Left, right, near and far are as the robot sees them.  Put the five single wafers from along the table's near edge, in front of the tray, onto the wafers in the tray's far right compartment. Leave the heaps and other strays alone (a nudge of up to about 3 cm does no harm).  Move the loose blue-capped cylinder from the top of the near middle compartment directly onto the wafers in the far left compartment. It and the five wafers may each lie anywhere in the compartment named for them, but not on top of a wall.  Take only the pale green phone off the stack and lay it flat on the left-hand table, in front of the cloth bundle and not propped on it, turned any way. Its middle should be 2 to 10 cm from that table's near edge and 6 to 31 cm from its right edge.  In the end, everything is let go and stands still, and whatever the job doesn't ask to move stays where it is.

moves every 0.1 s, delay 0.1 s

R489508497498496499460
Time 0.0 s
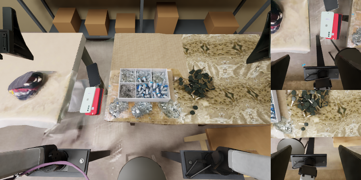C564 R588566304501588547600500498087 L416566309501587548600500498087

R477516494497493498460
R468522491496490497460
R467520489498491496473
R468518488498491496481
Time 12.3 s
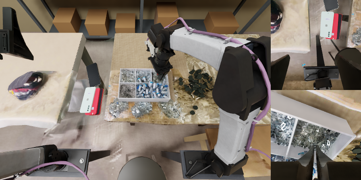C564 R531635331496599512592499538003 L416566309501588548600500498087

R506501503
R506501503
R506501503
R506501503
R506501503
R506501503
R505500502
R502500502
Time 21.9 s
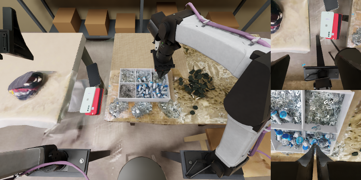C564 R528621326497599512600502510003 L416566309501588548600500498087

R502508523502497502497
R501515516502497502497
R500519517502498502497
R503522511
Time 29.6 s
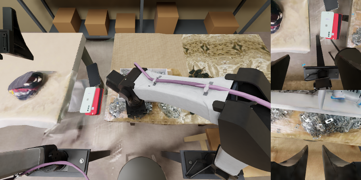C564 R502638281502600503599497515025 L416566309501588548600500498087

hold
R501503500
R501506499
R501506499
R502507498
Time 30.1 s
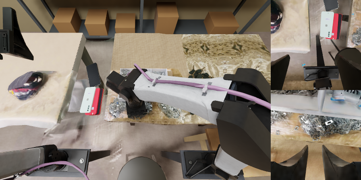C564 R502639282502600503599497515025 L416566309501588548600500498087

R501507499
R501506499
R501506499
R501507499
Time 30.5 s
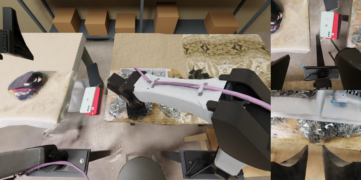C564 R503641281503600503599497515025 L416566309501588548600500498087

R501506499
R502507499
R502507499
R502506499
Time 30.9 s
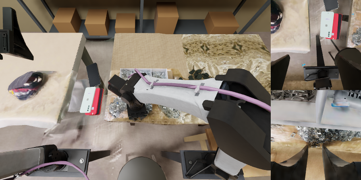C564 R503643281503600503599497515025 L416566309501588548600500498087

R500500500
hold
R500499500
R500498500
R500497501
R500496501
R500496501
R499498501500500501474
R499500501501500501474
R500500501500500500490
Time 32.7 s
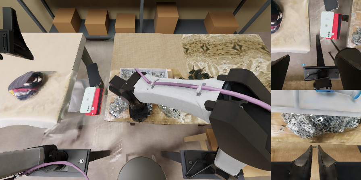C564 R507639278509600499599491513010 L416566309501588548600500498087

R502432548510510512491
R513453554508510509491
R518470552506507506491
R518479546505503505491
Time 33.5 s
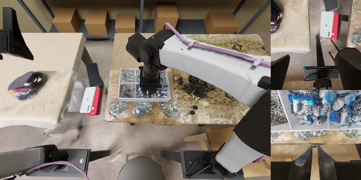C564 R514621302500600508600501495010 L416566309501588548600500498087

R520492544502501503491
R519491544503501504491
R519492543503501504491
R519493543503502504491
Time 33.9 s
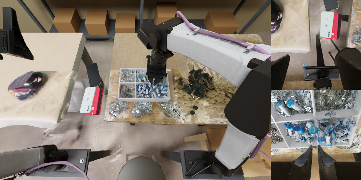C564 R521622318499600510599502490010 L416566309501588548600500498087

R519494543502502505491
R514506533502501504491
R508513522501499504491
R503517513501498504491
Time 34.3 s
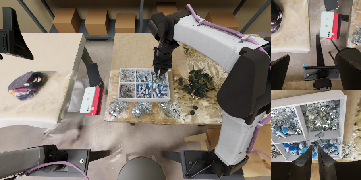C564 R527624329500599512599502485010 L416566309501588548600500498087

R503517507499498503491
R505516504498498502491
R505514502498499502491
R504511501499499502491
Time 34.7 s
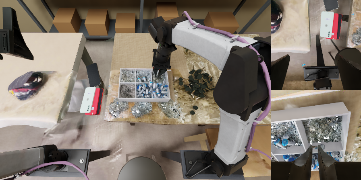C564 R527630332499599513599503486010 L416566309501588548600500498087

R504509500499499503491
R504508501498499503491
R504507501498499502491
R503508502
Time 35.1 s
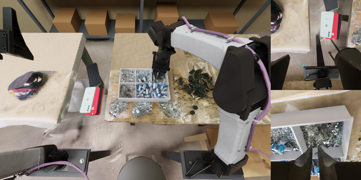C564 R528634332498599513599503486010 L416566309501588548600500498087

R503507501
R503504500499499502491
R503501500499499503491
R502499501499499503491
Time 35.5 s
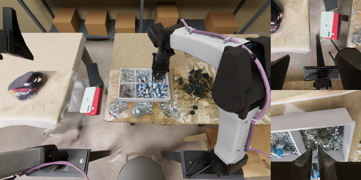C564 R528636332499599513599503486010 L416566309501588548600500498087

R502498501499499503491
R502498502499499503491
R503498502
R502498502
R502498502
R503498502
R503498502
R503498502
R503498502
R502498502
R502498502
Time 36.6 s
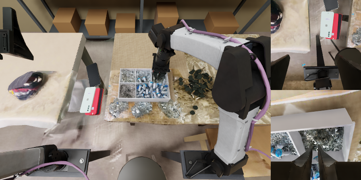C564 R528636332498599512599504486010 L416566309501588548600500498087

R500498501
R499498500
R499498501
R499498501
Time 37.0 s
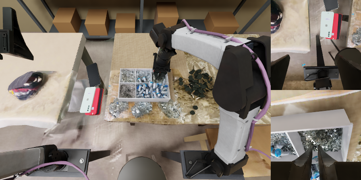C564 R528636332497599512599505486010 L416566309501588548600500498087

R500498501
R500498501
R500498501
R500498501
R500498501
R500498501
R500498501
hold
R499498501
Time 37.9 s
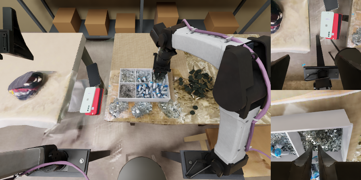C564 R529636332496599511599505487010 L416566309501588548600500498087

hold
R499498501501500500514
R499498501501500500509
R499498501501500500506
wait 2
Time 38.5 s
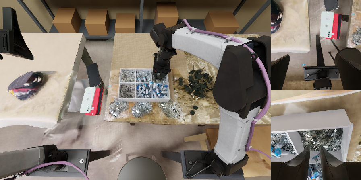C564 R528636332496599511599506487018 L416566309501588548600500498087

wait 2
R500485501500501500500
R499470501499502500500
R491454495500505500500
R482447490502508501500
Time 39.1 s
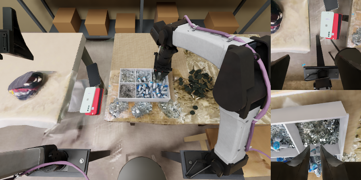C564 R529632330498600508599503486018 L416566309501588548600500498087

R474460480502509501500
R466470474504508501500
R464478471505507501500
R477484475503507500500
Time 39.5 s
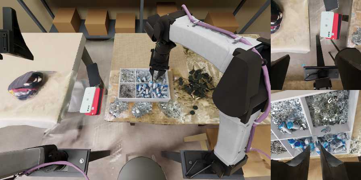C564 R522623324498600506598504481018 L416566309501588548600500498087

R482490473501508499500
R482492470501508498500
R478492465501508498500
R481490472502506499500
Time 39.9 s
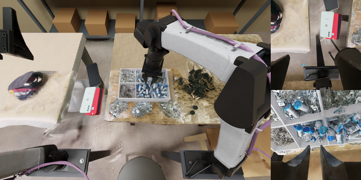C564 R515622315499600505597502477018 L416566309501588548600500498087

R481490473503507499500
R480491471502508499500
R477491467502508499500
R482491474502507499500
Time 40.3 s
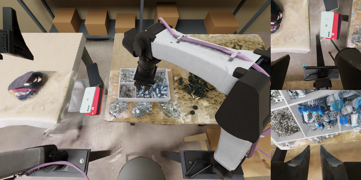C564 R508622307500600504596501474018 L416566309501588548600500498087

R483494474502508499500
R482497472502508499500
R478499466501509498500
R483497473502507499500
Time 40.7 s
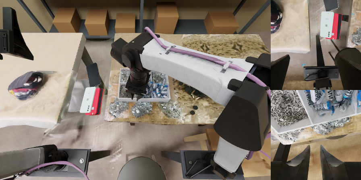C564 R500623296501600503595500469018 L416566309501588548600500498087

R489508482502508499500
R495517488502508499500
R496520490501508499500
R497519490501506498500
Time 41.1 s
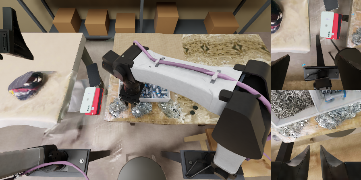C564 R495626291501600503594500465018 L416566309501588548600500498087

R497516490501505498500
R499516492500504498500
R502516494500504497500
R502516496500503497500
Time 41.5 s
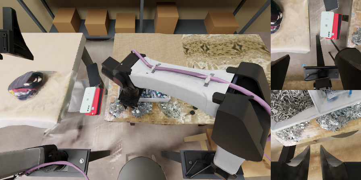C564 R494631289500600503592501461018 L416566309501588548600500498087

R503517495500502497500
R503517495499502497500
R504518494499502496500
R503517495499502496500
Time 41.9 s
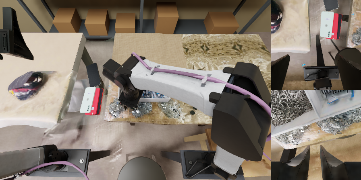C564 R493633289500600503591502460018 L416566309501588548600500498087

R503515495499502496500
R503512495499501496500
R503510495500501497500
R503509495
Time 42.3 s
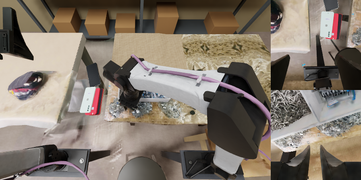C564 R493635289501600503591501459018 L416566309501588548600500498087

R503508495500501497500
R503507495500501497500
R503506496
R503506496
R502506496
R503507496
R502506496
R503506496
R503506496
R503506496
R502506496
R502506496
R503506496
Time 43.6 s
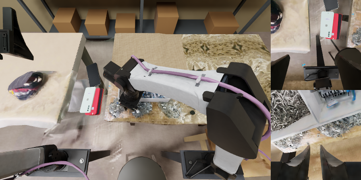C564 R493636289501600503591500459018 L416566309501588548600500498087

R503506496
R503506496
R502506497
R502505497
R502505498
R502505499
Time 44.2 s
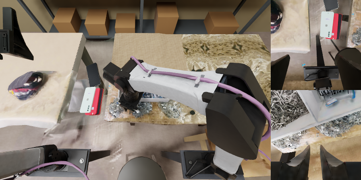C564 R494636288501600502591500458018 L416566309501588548600500498087

R503505499
R502504499
R502507499
R502510499501501498500
R503511498
R504512497500502498500
R504512497
R503511497
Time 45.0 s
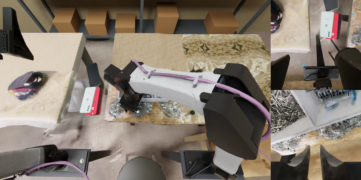C564 R494638288501600503591500458018 L416566309501588548600500498087

R502511498
R502512498
R503512498
R504512497
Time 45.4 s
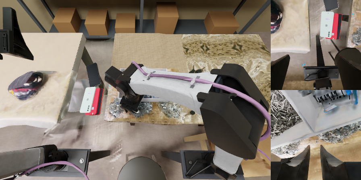C564 R494641288501600503590500457018 L416566309501588548600500498087

R504512497
R504511497
R504511497
R504512497
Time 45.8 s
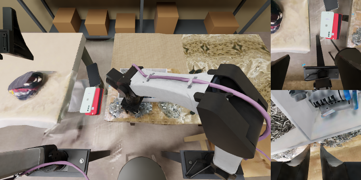C564 R495643287501600503590500457018 L416566309501588548600500498087

R504512497
R500500500500500500500
hold
R500499500
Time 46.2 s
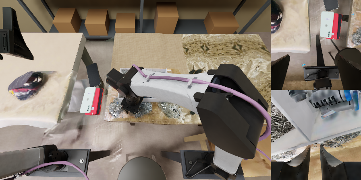C564 R494643287501600503590501457017 L416566309501588548600500498087

hold
R500501500500500500483
R500503500500500500483
R500503500500500500494
R500503500
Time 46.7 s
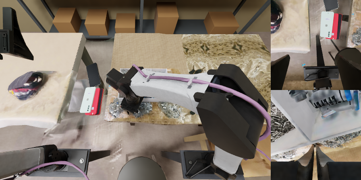C564 R494643287501600503590501457004 L416566309501588548600500498087

R500503500
R500503500
R500503500
R500503500
R500503500
R501503500
R500503500
R501489500
R501475500501499500497
R502453505502498501497
R500432513505498504497
R502431527508497507497
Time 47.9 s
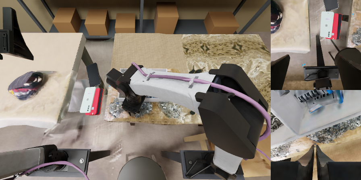C564 R497639285506600499590494457003 L416566309501588548600500498087

R509440536509497508497
R519453542508497506497
R517467530507497504497
R518473529507496504497
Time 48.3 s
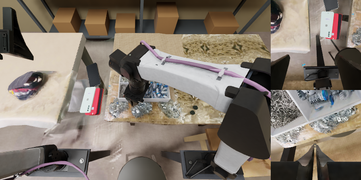C564 R500627294502600502591499458003 L416566309501588548600500498087

R521476532507495503497
R527476539507496503497
R520476533507496504497
R520478532506496503497
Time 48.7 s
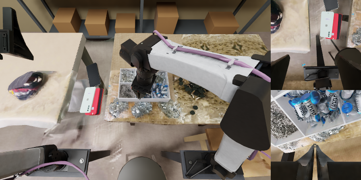C564 R507626302501600503591500459003 L416566309501588548600500498087

R522479533506495503497
R526480540506496503497
R521484531505496502497
R520488529504495501497
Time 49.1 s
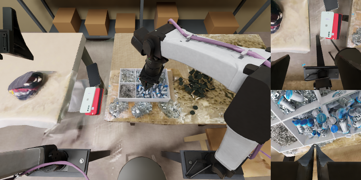C564 R513623311499600507591503460003 L416566309501588548600500498087

R522492530503495501497
R528492536503496501497
R523492529502497501497
R521491528502496501497
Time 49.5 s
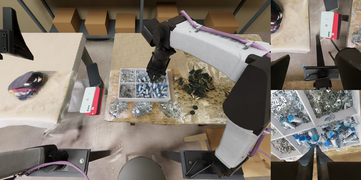C564 R521623321499600510592505461003 L416566309501588548600500498087

R521492530503495501497
R526493535503495501497
R521493527502496501497
R515504519502496502497
